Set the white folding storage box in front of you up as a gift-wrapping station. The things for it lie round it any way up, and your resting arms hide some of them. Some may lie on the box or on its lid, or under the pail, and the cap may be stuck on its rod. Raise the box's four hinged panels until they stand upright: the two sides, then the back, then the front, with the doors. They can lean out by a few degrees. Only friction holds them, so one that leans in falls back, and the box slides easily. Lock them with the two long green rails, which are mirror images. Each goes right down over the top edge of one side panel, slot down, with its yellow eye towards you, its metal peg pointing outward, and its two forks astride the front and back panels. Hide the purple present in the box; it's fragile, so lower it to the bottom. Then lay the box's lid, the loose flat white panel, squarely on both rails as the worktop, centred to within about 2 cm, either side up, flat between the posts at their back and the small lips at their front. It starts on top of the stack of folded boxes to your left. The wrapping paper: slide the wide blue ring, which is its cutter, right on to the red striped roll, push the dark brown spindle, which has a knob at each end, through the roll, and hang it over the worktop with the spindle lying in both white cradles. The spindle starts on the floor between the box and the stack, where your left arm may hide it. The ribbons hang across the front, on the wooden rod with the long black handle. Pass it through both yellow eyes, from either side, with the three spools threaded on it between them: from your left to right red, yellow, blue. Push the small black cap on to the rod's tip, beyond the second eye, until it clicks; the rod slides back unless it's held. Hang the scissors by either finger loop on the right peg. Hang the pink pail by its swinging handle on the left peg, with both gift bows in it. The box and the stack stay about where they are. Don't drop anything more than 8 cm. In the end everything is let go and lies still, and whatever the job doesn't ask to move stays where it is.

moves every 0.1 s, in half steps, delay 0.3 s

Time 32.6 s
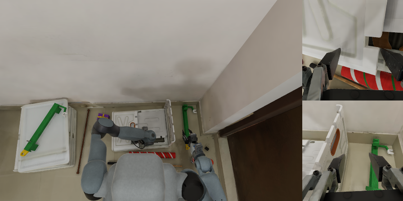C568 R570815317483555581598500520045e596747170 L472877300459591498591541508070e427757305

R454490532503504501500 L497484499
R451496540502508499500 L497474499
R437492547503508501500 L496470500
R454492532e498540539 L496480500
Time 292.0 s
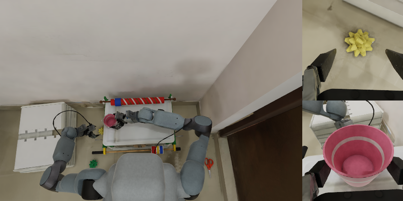C568 R431800328415552500501502600084e581746303 L390874326543587526550501413084e371762232

hold
hold
hold
hold
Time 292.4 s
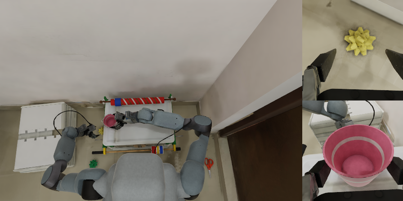C568 R430801328415553501501500600084e580746303 L390875326542587525551500414084e372763233

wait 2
R500506500
R502514499502498499490
R503516501
R503512501
R500510500
R500512500
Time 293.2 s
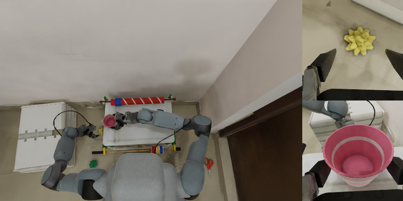C568 R430802327415553501500499600084e580746304 L390876326542587525551500414084e372763233

R502514499
R502514499
R500508500501500502518
R500504500501500502518
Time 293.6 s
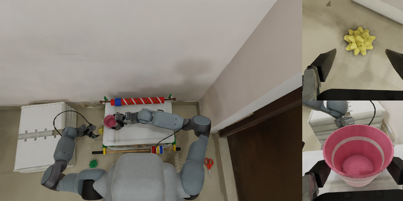C568 R430804328415553500500499600084e580747303 L390876326542587525551500414084e372763233

R502504499500500500516
R503502501499502498505
hold
hold
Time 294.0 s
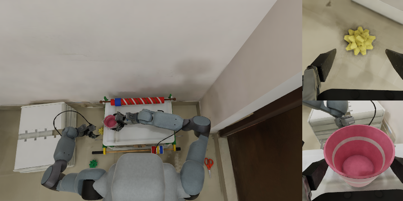C568 R430805327415552500500498600098e580747303 L390876326542587525551500414084e372763233

hold
hold
hold
hold
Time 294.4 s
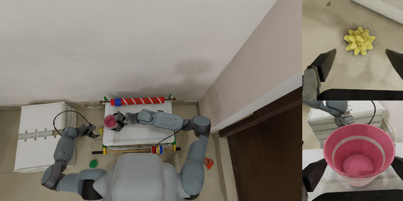C568 R430806327415553501500499600101e580747303 L390876326542587525551500414084e372763233

hold
R526486501 L508514503
R551470500 L514526508
R547470499 L514524508
R535472495 L510522509
R534474494 L508522510
R534476500 L512520508
R526480496 L507516506
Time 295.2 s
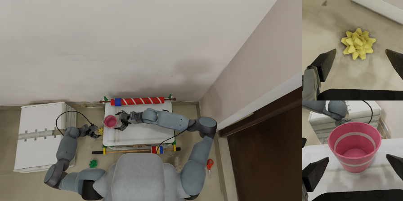C568 R439801328415553502501499600101e587744301 L392880326542587524551500414084e374766235

R518486496 L503512507
R509492496 L505514507
R501496497 L505514507
L507512506
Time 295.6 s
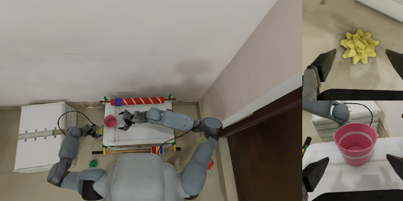C568 R445797328415553502501499600101e593741299 L394884327542587524551500414084e377768237

L505512507
L505512507
L504512505
L503508503501500502460
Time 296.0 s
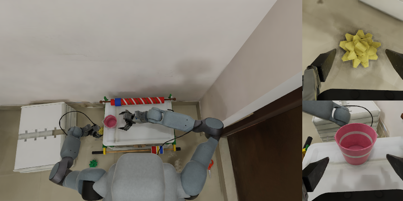C568 R445797327415553501501499600101e594741298 L395886328542587524551500414084e378770238

L501502504501500502460
L501500504500500500470
L501500504500500500489
hold
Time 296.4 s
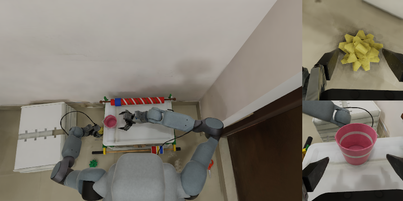C568 R445796327415553501501499600101e594740298 L396888329542588524551500414065e379771239

hold
hold
hold
hold
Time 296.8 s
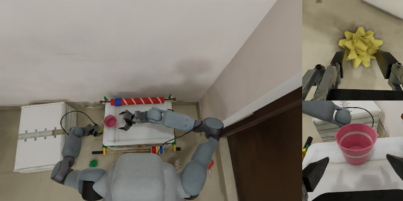C568 R445796327415553501501499600101e594740298 L396888329542588524551500414046e379771239

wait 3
L486472492500500500538
L475446486500500500538
L465432486501500502528
L474432486500502500510
L489460489
L497486497
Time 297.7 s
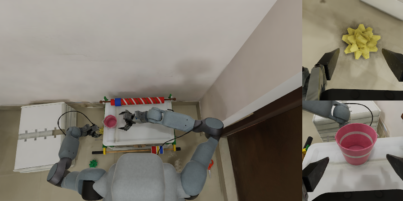C568 R445796327415553501501499600101e594740298 L392882327541588524551500414078e376767236

L506500498
hold
hold
hold
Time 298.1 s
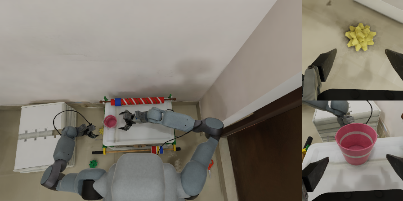C568 R445796327415553501501499600101e594740298 L389875326541588524550500414083e372763233

hold
L517514504
L530528512
L528536513
L515532511
L507528508
L504518505
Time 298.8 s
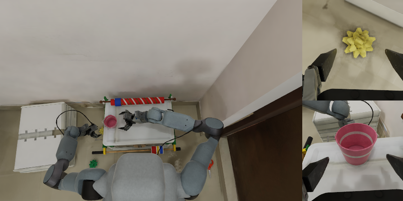C568 R445796327415553501501499600101e594740298 L394879327542588523550499413083e374765234

L504516505
L502516506
L504516505
L501514504
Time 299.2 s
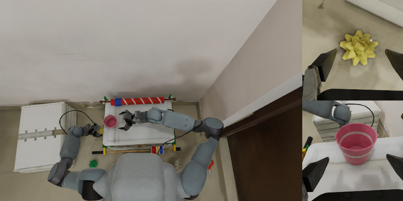C568 R445796327415553501501499600101e594740298 L396883328542588523550499413083e377769237

L502512506
L504514505
L501510504
L498506501501498502460
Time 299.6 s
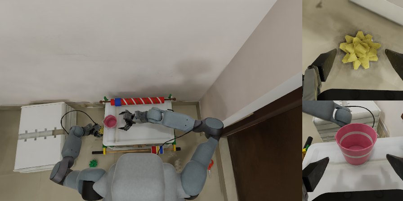C568 R445796327415553501501499600101e594740298 L397886329542588523550499414083e379770239

L496502501503498501460
L497500499500500500470
L498500501500500500489
L498500501500500500492
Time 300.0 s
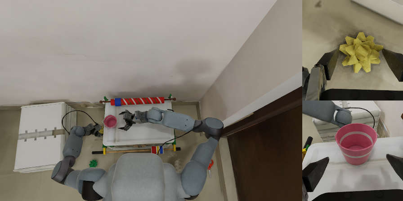C568 R445796327415553501501499600101e594740298 L398888330541588524551500414065e380771239

L497500499500500500492
L498500501500500500492
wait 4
L499500498500500500514
L500500500500500500510
L500500500500500500507
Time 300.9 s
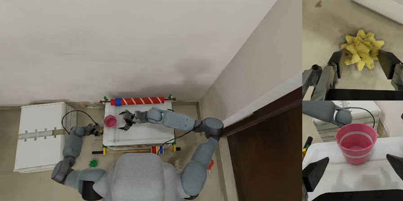C568 R445796327415553501501499600101e594740298 L398888330541588524551500414052e380771239

hold
hold
hold
hold
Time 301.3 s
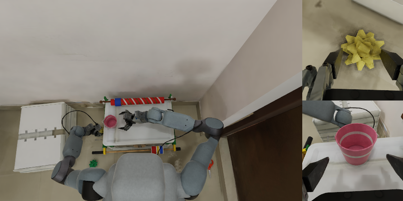C568 R445796327415553501501499600101e594740298 L398888330541588524551500414061e380771239

L503502501
L505504502
L506504504
L507504506
L504502505501500502482
L501502502501500502482
L498500501500500500487
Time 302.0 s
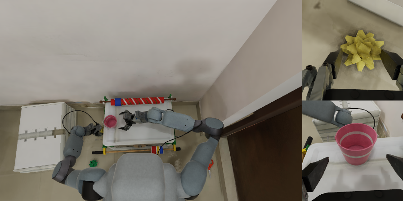C568 R445796327415553501501499600101e594740298 L399888330542588524551499414061e380772240

L497500499500500500492
L498500501500500500492
L500500500500500500492
hold
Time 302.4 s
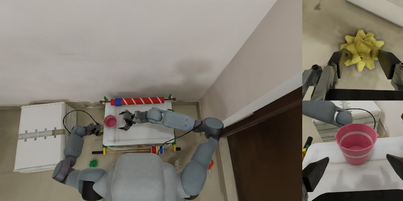C568 R445796327415553501501499600101e594740298 L399889331541588524551500414052e380772240

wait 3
R530504495497506499460 L498472501
R558506491495514498460 L498442501
R553508493495512498460 L498446505
R548504486495512498460 L504446509503504501490
R562504487494516496464 L506438504503506501490
R573508485492518497477 L498424511503506503490
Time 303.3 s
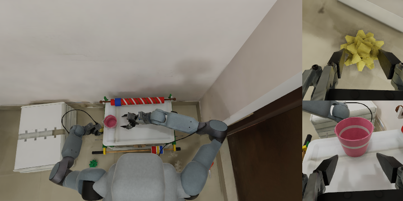C568 R452797327416554505506501600065e600740294 L399882330541588524551499414052e377769237

R544504487496510500491 L501450508
R545504489495510498500 L504450509503504501490
R560504488494516496500 L500440506501506504490
R575508489494518496500 L495424515504508505490
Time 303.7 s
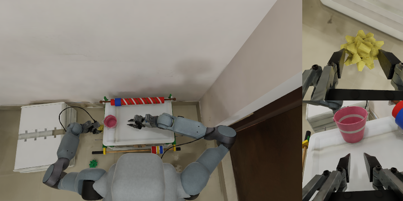C568 R464799325418556511517505598025e609738285 L399870332541588524548501412052e372764235

R544504487495510498500 L502448512503506501490
R546504491495512498500 L503452507503504501490
R560504488495516498500 L501440508501506504490
R574510487494518496500 L497424514504508505490
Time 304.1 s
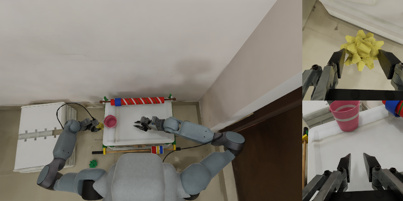C568 R476800323421559517526508596024e617735276 L398859333540589523545503411052e368758234

R544504487495510498500 L501448513503506503490
R545504489495512498500 L499450509501506504490
R560506490494516496500 L501440508501506504490
R575508489494518496500 L498424518503506503490
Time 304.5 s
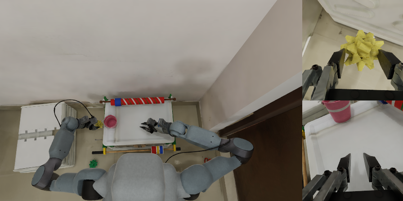C568 R487801321424561522536511593024e623731267 L398849334539589522542505409052e365753233

R546504491495512498500 L501448513
R548506491495512498500 L502450510503504501490
R562506487495514498500 L505438507501506502490
R574510487492518497500 L503424514503506503490
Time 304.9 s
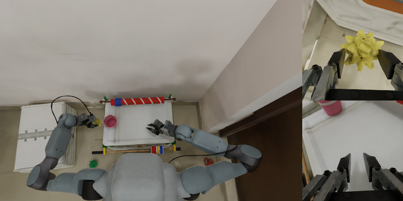C568 R499802319428564527546514588024e629725256 L398836336538590521538506408052e362747234

R545506489495512498500 L503448514
R545506489495512498500 L510452509
R562506487494516496500 L519440506497500499490
R576510486493518494500 L522424513
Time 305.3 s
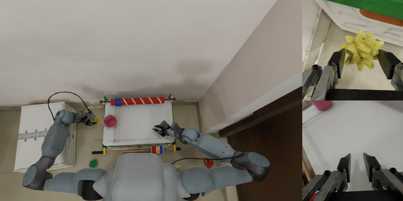C568 R511803317432567532555516582024e632719246 L398825338538590521534507406052e360743235

R545506489495512498500 L513450512
R546506491495512498500 L516454509499500496490e490470512
R560506488494516496500 L524444506496498495490e490466519
R576510486492518495500 L523430510497498499490
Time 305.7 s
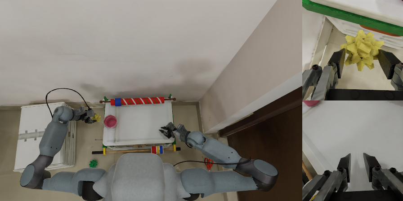C568 R523804315438570536563518575024e633713237 L402814339538590520534506406052e359739237

R547506489495510498500 L522454507
R548506491495512498500 L520454507499500496490
R562508487494516496500 L526446505496498495490e496474517
R575512484493518494500 L528432511499498496490e493468520
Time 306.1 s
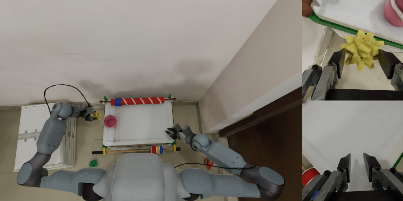C568 R534805313443573539571519568024e633707228 L406803340540590518536503407052e358735240

R547508489494512496500 L515456507
R546508485493510494500e494468483 L528464496499502498490
R561510481492512490500e492460478 L543462484
R575512478489516487500 L553454482500504496490e493470503
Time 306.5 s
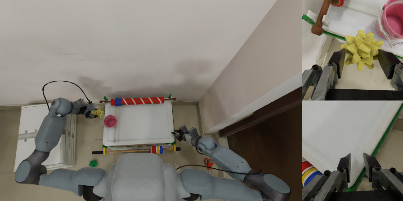C568 R545807311449575541577520560024e633701222 L410793341542589516537500407052e357732243

R547508484493510492500 L536468488e493466503
R544512481493508492500 L531490480501506502490
R557520474489510487500 L549500465501508502490
R568526470488512485500 L560500456502510499490
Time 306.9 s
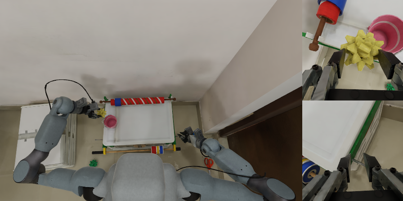C568 R557809307457581540584519551024e631694217 L419785338545588515535498406052e357729244

R544516481492508490500 L540502470502506499490e494478489
R541526478490508491500 L531502475503506501490e495478491
R548538475488508492500 L532502473503506501490
R557548470486508490500 L543502467502508499490
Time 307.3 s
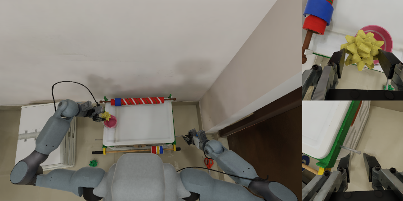C568 R567812303466586537588515545024e630691214 L428784332546588513531498405052e356725242

R540534481491506493500e502494516 L526504479
R536534482491506493500e503494520 L510502492
R545542477488506492500
R555550471486508490500
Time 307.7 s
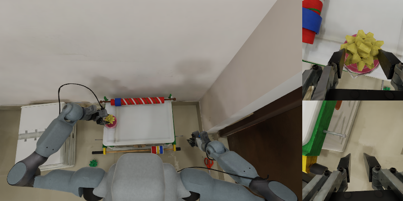C568 R575818299472590532591514540024e630691215 L434785328547588513527500404052e355723241

R538532481491506493500
R537534480491506493500 Le498486501
R544542475488506492500 Le498486501
R554550469485508489500
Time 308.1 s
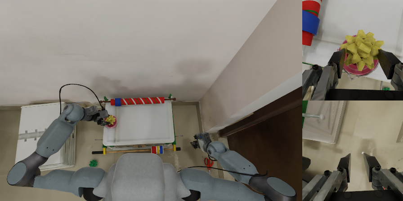C568 R584826294479594526593512534024e631692219 L435785326547588512526500404052e355722241

R538534481489506493500
R537534480489506493500
R547542476488508492500
R555550471488508490500e505516526
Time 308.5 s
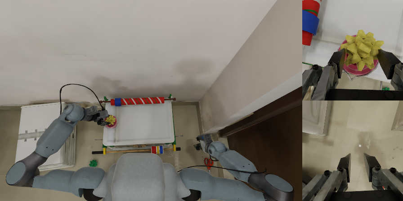C568 R592834289485597519595509530024e632694221 L436785326547588512527499404052e355721241

R539534479491504493500e503510520
R539532479491504493500
R547540476488508490500
R555550471485508489500
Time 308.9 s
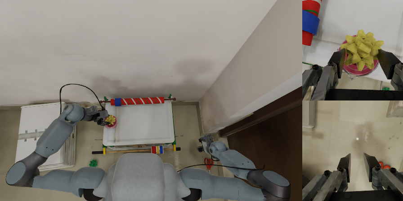C568 R600842285490599511597506525024e633698225 L435785326547588513526500404052e355721241

R538534481491504493500
R540532481491506493500 Le498488501
R548540473488508492500 Le498488501
R556550468486508490500
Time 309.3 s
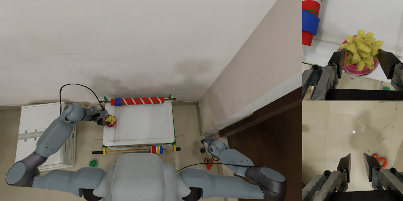C568 R607849281496600504598503521024e633702228 L435785326547588513526500404052e355721241

R541534478490506491500
R539532479490506491500
R546540474488506492500
R556548468486508490500
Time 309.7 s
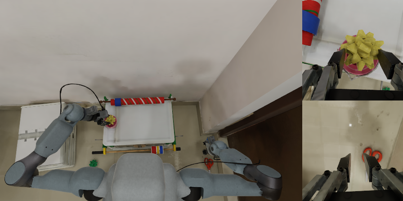C568 R616857276501600496599499516024e634708231 L435785326547588513526500404052e355719241

R543532477491506493500
R541532478491504493500
R546538474488506492500
R548540473488506490500
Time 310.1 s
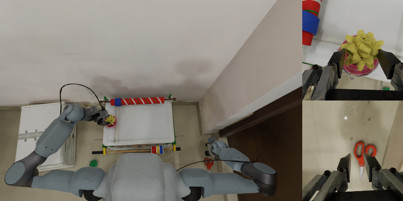C568 R623865272506599488599495512024e633715234 L435785326547588513526500404052e355719241

R543534477490506491500
R525518486494504496500
R521514488494502496500
R522514492494502496500
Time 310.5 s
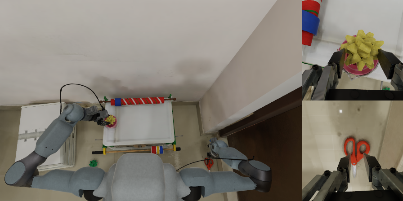C568 R630871268510598481599492509024e633720236 L435785326547588513526500404052e355719241

R522516490496502495500
R520512490497502497500
R516512492497502497500 Le498488501
R514510492 Le498488501
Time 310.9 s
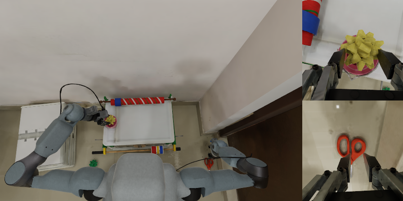C568 R634876265512596477599489507024e632723240 L435785326547588513526500404052e355719241

R514508492497502497500
R516508492
R511508496497500497500
R509504495
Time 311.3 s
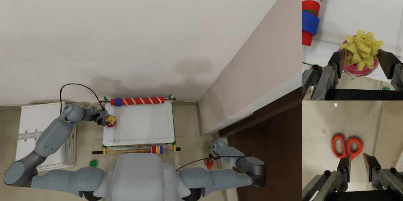C568 R637878264513596474599488506024e632725242 L436785326547588513526500404052e355718241

R504502500
R506500498
hold
hold
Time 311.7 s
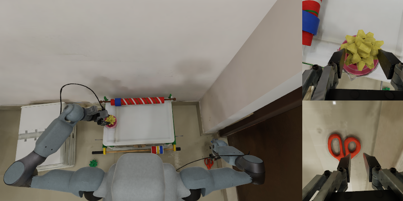C568 R638879263514595473599487506024e631726244 L436785326547588513526500404052e355718241

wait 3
R505520496 L495520498
R510540492 L490538495
R505530490 L493534492
R509524490 L496528495
R508528493500498500500 L497528499
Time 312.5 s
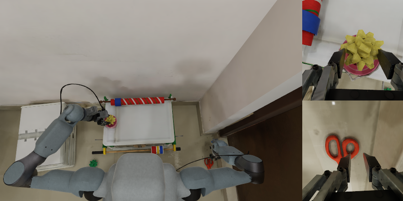C568 R639881263515595473599486506024e631728244 L435787327547587513526501403052e355718240

R505528490 L499530498
R503516492e495506521 L500520500
R505508496e495498521 L500516500
R502506499 L498516501
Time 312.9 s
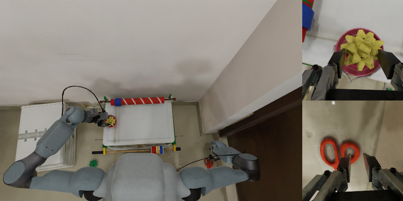C568 R640887262515595473599486507024e629732247 L434793326547588513526500404052e354718240

R500506500 L499518498
R497506499 L499518498
R499504498 L500518500
R499504498 L500518500
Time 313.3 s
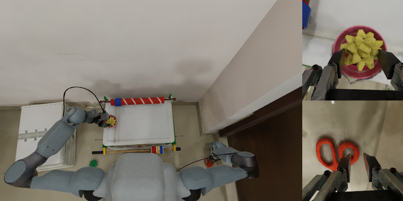C568 R641889261515595473599486507024e628733250 L434796326547588513526500404052e355718240

R499504498500500500476e497496514 L500512500500500500514
R497504499500500500476e497496514 L499506498500500500514
R498500501500498500486 L499502498498500501511
R498500501501500502489 L497504499
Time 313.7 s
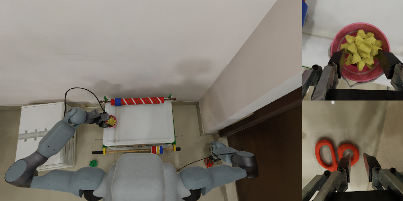C568 R641890261515595473599486507019e628733250 L434799326547588513526500404053e355719241

R500500500501500502489 L497504499
R498500501500500500489 L497504499
L497504499
L497504499
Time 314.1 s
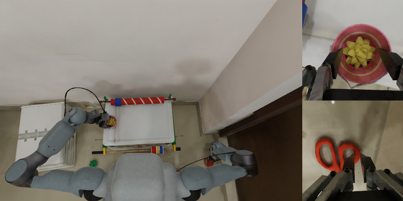C568 R641890261515595473599486507012e628733252 L435799326547587513526500403062e355719241

L497504499
L497504499
L497504499
L497504499
